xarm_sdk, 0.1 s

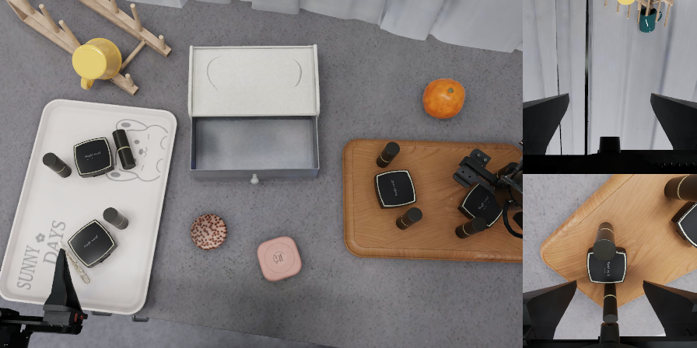R 350 -435 93, 15 -12 -98, 66 75 1, 89. L 241 239 293, 99 -8 -13, 7 100 -5, 90. Camera 159 -41 890, 29 -1 -96, -2 -100 0
right.set_servo_cartesian([349.7, -435.1, 92.6, 179.5, 11.2, 138.7])
right.set_gripper_position(846)
left.set_servo_cartesian([241.1, 239.3, 293.4, -157.9, 81.8, -162.3])
left.set_gripper_position(850)

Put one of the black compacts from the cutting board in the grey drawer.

right.set_servo_cartesian([351.6, -439.1, 82.5, 179.8, 11.6, 138.2])
